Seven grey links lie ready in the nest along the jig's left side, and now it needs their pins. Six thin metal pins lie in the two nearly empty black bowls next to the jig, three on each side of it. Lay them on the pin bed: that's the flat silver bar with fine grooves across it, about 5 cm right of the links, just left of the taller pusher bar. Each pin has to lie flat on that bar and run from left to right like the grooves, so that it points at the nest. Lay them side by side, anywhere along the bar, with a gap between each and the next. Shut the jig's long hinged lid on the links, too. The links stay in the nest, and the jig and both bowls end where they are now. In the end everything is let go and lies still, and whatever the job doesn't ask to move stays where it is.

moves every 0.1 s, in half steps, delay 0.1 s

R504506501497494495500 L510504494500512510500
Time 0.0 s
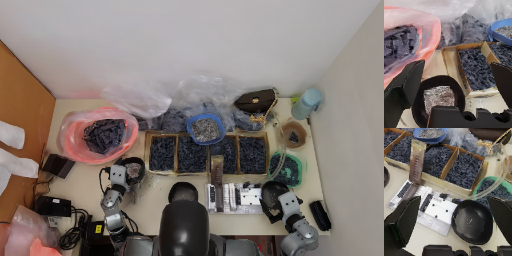C567 R565737287467557575592500540082e566734224 L444745317526533591596494474082e442753245

R506512501492488490500 L521508489500526518500
R507516504489484487500 L528510486500534525500
R510516502489484485500 L532508487502536525500
R510516502489486485500e516464485 L530508487501536527500
R510516502489486485500e516458483 L530508487501536527500
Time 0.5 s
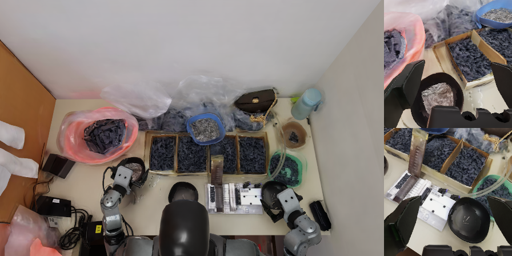C567 R566739288466564569588496547082e568732223 L449747315540538583589507455082e436751241

R505514505491482487500 L526508486501536527500
R506514508493482488500 L526508486501534527500
R509514504491484487500 L524510485501534529500
R510516502491484485500e515464498 L524510485501534529500
R512516503491484485460e515460498 L524512485501534529460
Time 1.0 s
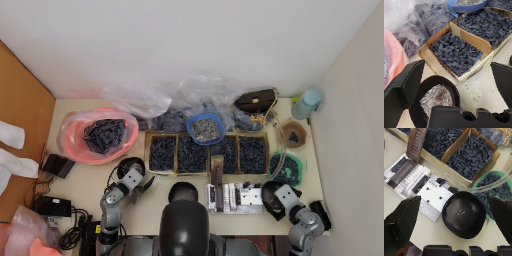C567 R568743288465573559581492558082e572725223 L456749311553548570569524432082e429745239

R507514504491484487460 L524512485501534527460
R509510506493484488461 L522512485501534527461e471464509
R509512504491486487480 L522512485501534529480e470462513
R514514503491486485492 L525510483500534527492
R514514503491484485500e510468511 L527510484500534525500
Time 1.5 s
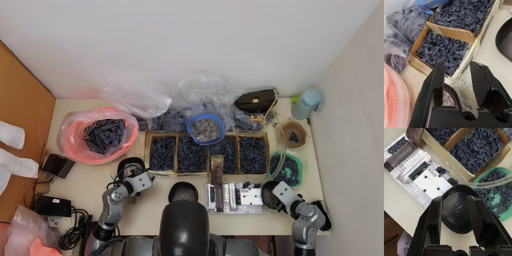C567 R569747289466580548573490568029e575718224 L462752307559560554541536416029e423738241

R512514503491484485500e510464511 L524510485500534527500
R509512504491484485500 L521510489501534529500
R509510506493484488500 L522512487501534529500
R511512507493484488500 L520514486501534529500
R513512505493486486500 L520514486501534529500
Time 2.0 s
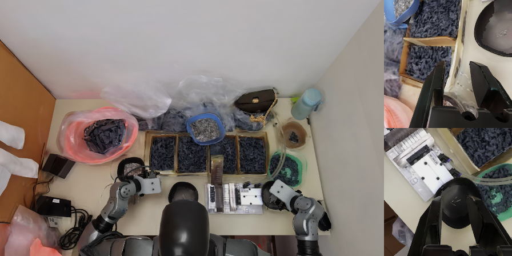C567 R571751289469588537562489578028e577712227 L469754303559572537508540409029e420732248

R513512505491484485500 L520512486501534529500
R513512505491484485500e505470522 L520514486499532529500
R513510507491484485500e504468524 L520516484499534529500
R511510507493486488500 L518516484499534529500
R508510508495486488500 L516516485501532529500
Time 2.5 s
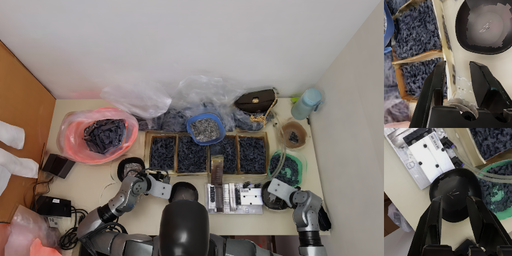C567 R574755289475594525551490585028e578707232 L475756300552583521474538411029e420727258

R510512509493484488500 L517516488501532529500
R512512509493484486500 L520516486501534529500
R513512507493484486500 L517516488501532529500
R513512505493486486500 L515516491501530529500
R509506506496490491500 L507510498501518521500e514476534
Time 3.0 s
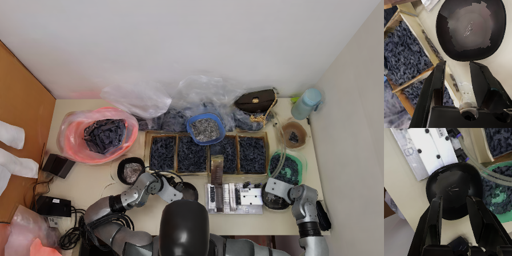C567 R576758289481597516540493592028e578703237 L481759295538592508443530423029e425726268

R509504506496492491500 L507508498501518519500e513470532
R508504508496490491500 L510508494500518518500
R508504508496490491500 L514508493498520516500
R507506506496492493500 L511506499502516517500
R507506506496492493500 L509504504504516516500e520474528
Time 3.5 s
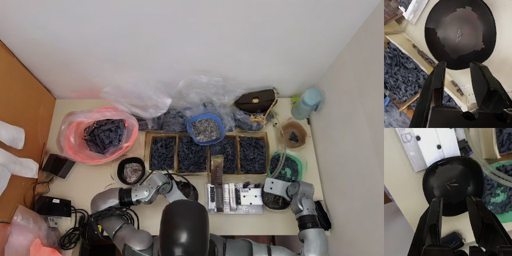C567 R577760290488599510532495595028e578700241 L484761293525597501427519435029e430723276

R507504506496492493500 L509502504505516514500e520468528
R507506504497494495500 L506504500501512513500
R506506501497494495500 L509506496500512510500
R507504504497494495500e500498510 L510500502502512509500
R507502504498494493500 L509498506504510509500e518472519
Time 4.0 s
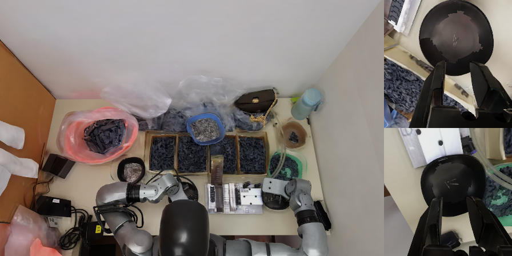C567 R578762291490599506526497597028e578699244 L486763291515599498417511445029e434719281

R508502500496496493500 L510496511506510508500e518464519
R508502500498496493500 L507500504502508507500
R507500506499496496500 L508502500500506506500
R507498506 L507496506503504505500
R507498506499498496500 L508494508505504503500e516474512
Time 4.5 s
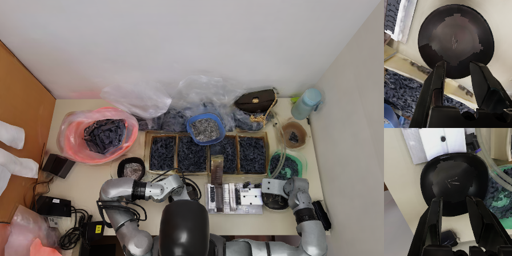C567 R578763290493600503522499598028e578700246 L488764290508600497412506453029e438715285

R507498506500496494500 L508494510505506503500e516468512
R506498508500496494500 L509498504503508505500
R507498506500496494500 L510500502500508506500
R506498508500496494500 L511496505503508505500
R508496508500496494500 L511494507505508505500
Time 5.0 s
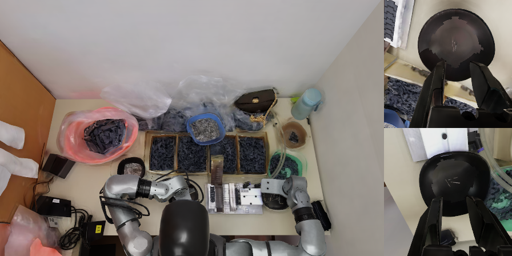C567 R579764290495600500518501598028e578702246 L489765289504600497409502459029e442712287

R508498508500496494500 L510494509505508505500e522472510
R509496506 L510494511505506503500e520470509
R507496506 L506496508
R504492507 L505496505
R504492507 L506492510
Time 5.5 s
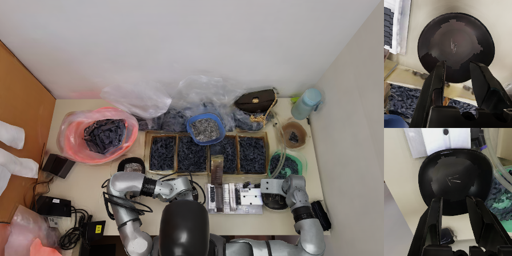C567 R579765290498600498516502599028e578704247 L490765289499600497407498464029e445709289

R504492507 L508490510
R504492509 L507490512
R504492509 L506492510
R502494507 L505494505
L503496503
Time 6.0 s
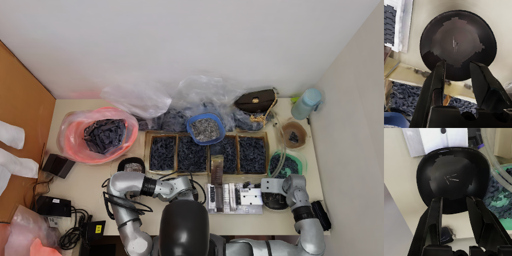C567 R580765291498600499517501599028e578704247 L490764290500600498407499464029e445708289

hold
hold
hold
hold
R501506502500484500481 L500506500500500500482
R503510505500468500481 L502512499500498500482
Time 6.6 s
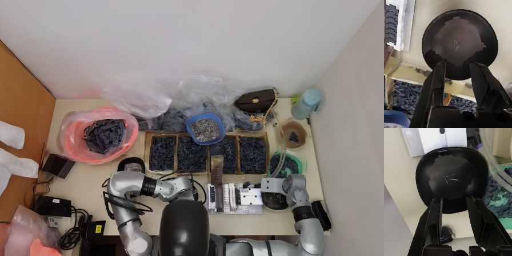C567 R580764292498600500516501599023e578704247 L491764290500600499407500464024e445708289

R503516503500456500491 L502516499500498502491
R502520499498454500500 L500520498
R502520500498452500500 L498520500
R501520502498452501500 L498520500
R502520499498454501500 L498520500500498500500e506500501
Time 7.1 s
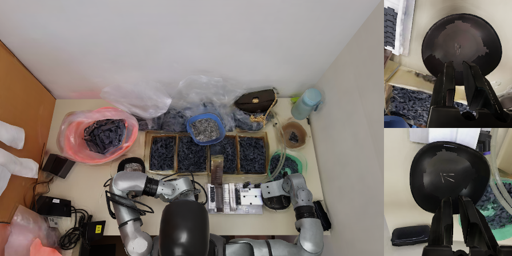C567 R581767293499600500484499599008e578707248 L491767289500600498407499463011e447710289

R503522497496454501500 L500520500e506500501
R503522497498454500500 L499520498500496502500
R501522496498452500500 L499520496
R501520494496452499500 L497520495
R499520496496454501500 L497518497
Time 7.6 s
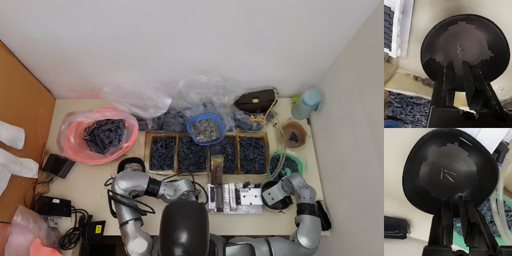C567 R582771294500600501451499587008e578711251 L492771289500600499408499461011e448710290

R500516494496470501500 L498514500
R500516492496472501500 L498514500500498500500
R499516496498470501500 L498514500
R497516495498470501500 L498514500
R498514491496472501500 L498512500
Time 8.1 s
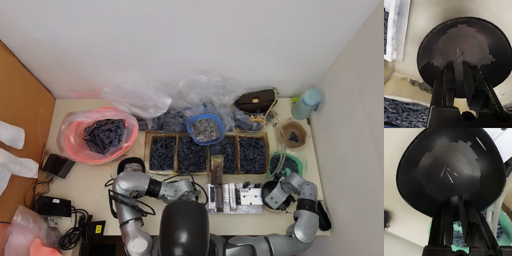C567 R582773295499600501430499572008e576714255 L492773289500600498408499460011e448712290

R498514493496474501500 L498512500
R497514495498474501500 L498512500
R498514493496476501500 L498512500502498500500
R497512495498476500500 L499512498
R497510497498476500500 L499512498
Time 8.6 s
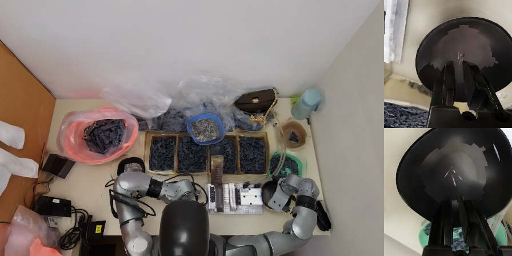C567 R582776295499600500418500558008e575715258 L492775289500600499409499459011e449713290

R499510496498476500500 L497512497
R494510499498476501500 L497512497
R497512497498476501500 L498512500
R497512497498474501500 L498512500
R500514494496474499500e498488508 L498512500
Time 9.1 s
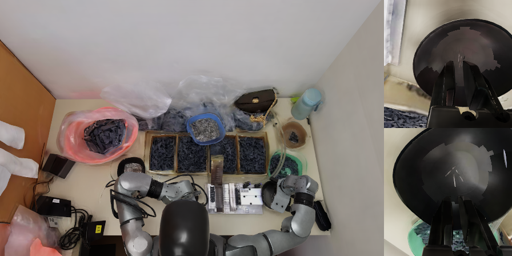C567 R582777295499600501410498544008e575715260 L492777289500600499409500459011e449714290

R497512495496474499500e499486506 L497512497500498502500
R498512493496484499500 L499508498
R498510491496492499500 L499506498
R499504496 L496504499
R499502498 L497504497
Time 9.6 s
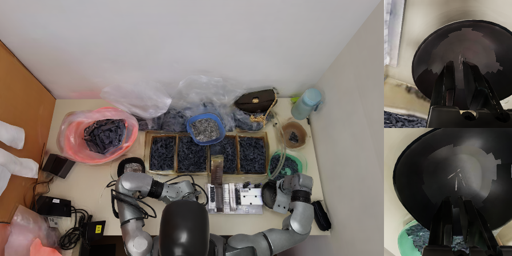C567 R582779295499600500405499532008e574713261 L492778289500600499409499458011e450715290

R499504496 L497504497
R499502496 L498504500
L498502500
hold
hold
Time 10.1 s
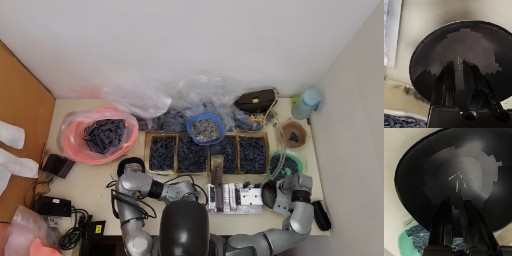C567 R582779294499600499405499531008e574713261 L492778289499600499409499458011e450715290

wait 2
L500502498
L499504496
L499508496
L501510496
L500514498
L500516500
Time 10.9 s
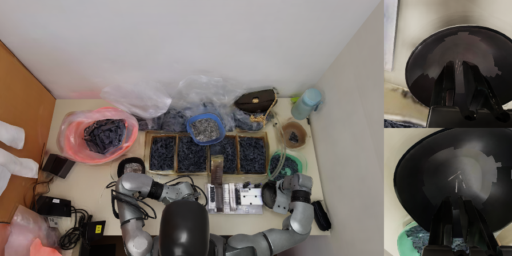C567 R582779294499600499405499531008e574713261 L492780288499600499409499458011e450716290

L500514500
L502508500
L502506500
L502506500
L500504498
L499504498
L499504496
L499504498
L499504498
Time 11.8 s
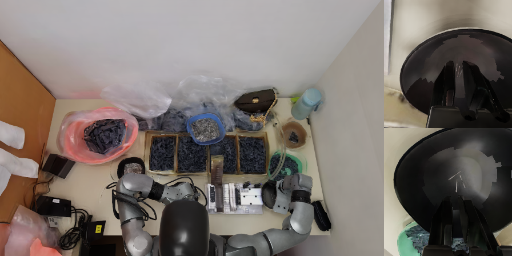C567 R582779294499600499405499531008e574713261 L491782288499600499409499458011e450717290

L499504498
L499504498
L499504498
L499504498
L499504498
L499504498
L499504498
L499504498
L499504498
L499504498
L499504498
L499504498498500500489
L499504498498500500489
L502504499
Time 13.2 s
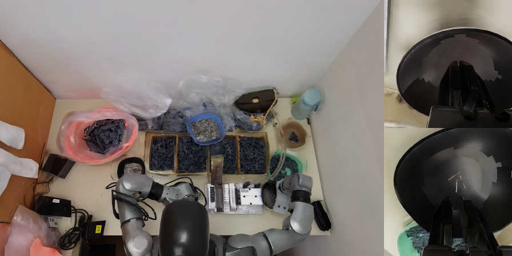C567 R582779294499600499405499531008e574713261 L491782288498600499409498458002e450717290

L502504499
L502504499
L502500499
L504494499
L504480499
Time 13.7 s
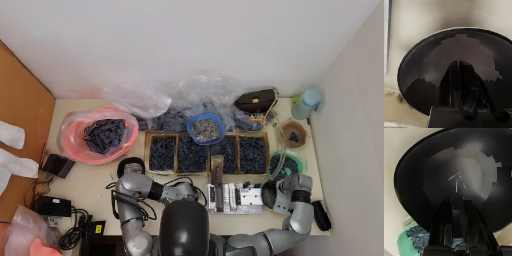C567 R582779294499600499405499531008e574713261 L491782288499600499409499458002e449717290

L504468501
L506452500
L508446500
L516444500
L521446499
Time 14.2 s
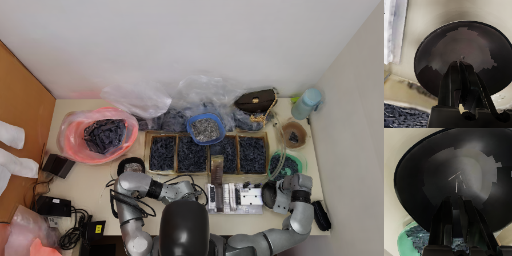C567 R582779294499600499405499531008e574713261 L492774289500600499409499459002e449713290

L517464498
L509482498
L504492499
L504494499
L504494499
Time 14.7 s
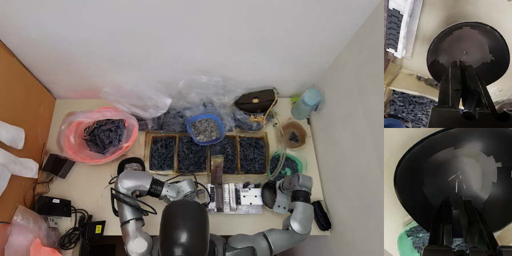C567 R582779294499600499405499531008e574713261 L494769289500600499409499458002e450711291

L504494501
L502496500
hold
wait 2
L513496497500494500499
L528492497500486500499
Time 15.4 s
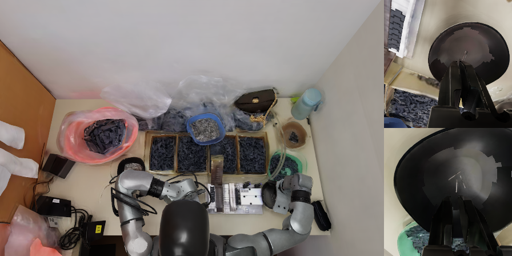C567 R582779294499600499405499531008e574713261 L495768288500600499409499458002e452710291

L538494497500476500499
L537498499502466500499
L537502499502462500499
L537504499500460500499
L537504501500458500499
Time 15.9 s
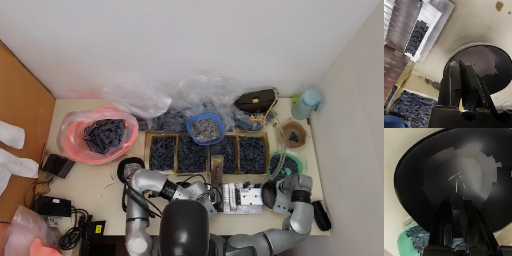C567 R582779294499600499405499531008e574713261 L504767286500600499418499443002e462713292

L537504501500458500499
L537506501500460500499
L537506501500460500499
L537504501500460500499
L537504499500460500499
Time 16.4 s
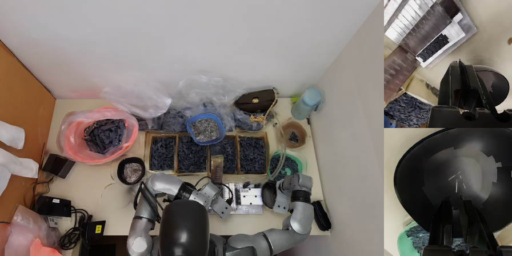C567 R582779294499600499405499531008e574713261 L513768285500600499437499423002e474716290

L537506501500460500499
L539506501502460500499
L537506501502460500499
L537506501502460500499
L535508500500460500499
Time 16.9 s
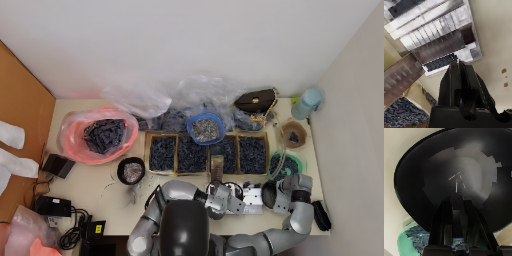C567 R582779294499600499405499531008e574713261 L523769284500600500460500408002e486719284

L534510496498462500499
L518510492496474501499
L516512500498476501499
L518512502501478502499
L520512503502478500499
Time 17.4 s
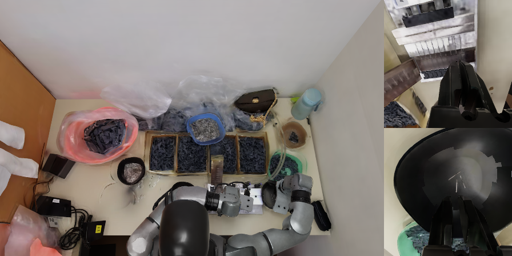C567 R582779294499600499405499531008e574713261 L529771283499600498482498402002e493717279

L510508509504484501499
L505510512504486501499
L505516505502488500499
L507518506502486500499
L505518505502486500499
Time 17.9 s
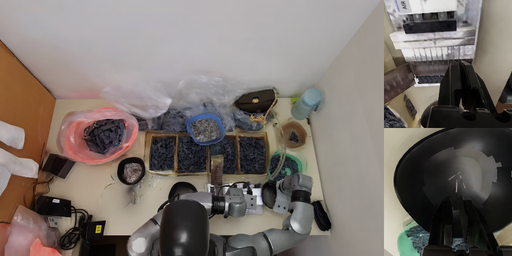C567 R582779294499600499405499531008e574713261 L532773282499600498494498400002e498717274

L504518507504486501499
L502514507504490501499e506494493
L500508508e502492499
L498504501
L495506503
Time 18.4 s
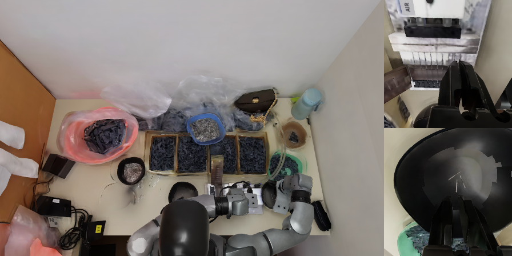C567 R582779294499600499405499531008e574713261 L533775283500600499502499400002e500717271

L497504503
L497504505
L497504503
hold
hold
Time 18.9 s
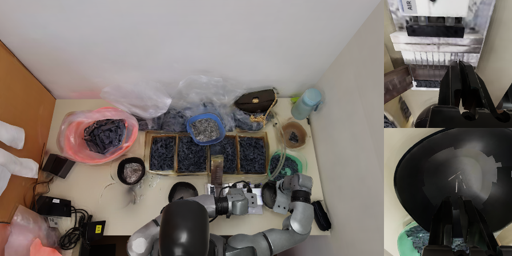C567 R582779294499600499405499531008e575713261 L533775283499600500502500400002e500717271

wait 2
R498504500
R495506497
R493508496 L501500496
R492508500 L500502492
R493506502 L500504490
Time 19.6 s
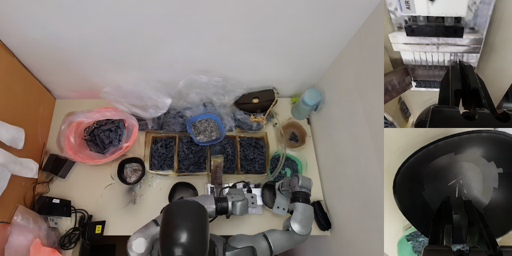C567 R582780293499600498405500531008e575714260 L533775283499600500501500400002e500717271

R496504501 L500502492
R493506502 L501502494
R495508503 L502504492
R496510501 L500506492
R498510500 L500506492
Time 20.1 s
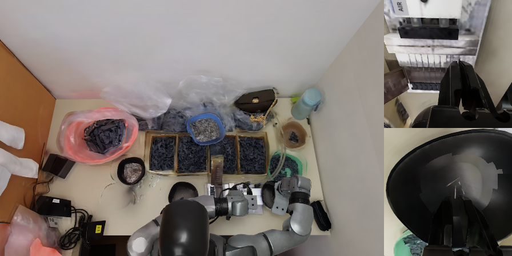C567 R581781293499600499405499531008e575714260 L533776282499600500501500400002e500718271

R500510500e499494504 L500504492e500492502
R500508502e499494506 L501504494e500492502
R499508498 L502506492
R499506498 L500508500
R497506497 L500506498
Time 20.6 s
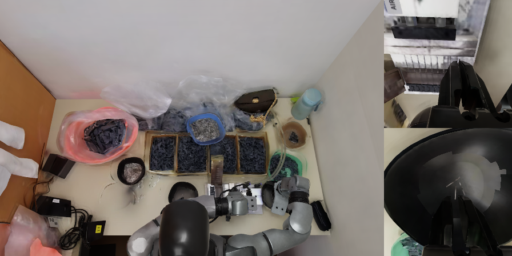C567 R581782294499600499405500531008e575714260 L533778281499600500502500400002e500718270

R497506497 L500506498
R495506495 L500504498
R496506493
R495506495
R495506495
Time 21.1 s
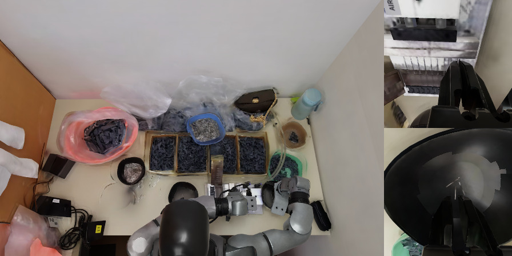C567 R581782294499600500405499532008e575714260 L533778281499600500502500400002e500718270

R497506495
R497506495
R497506495
R495506497
R495504495
R497504495
R497504495
R497504495
R499504496
R497504497
R497504495
R497504495498500500492 L500500500500502500514
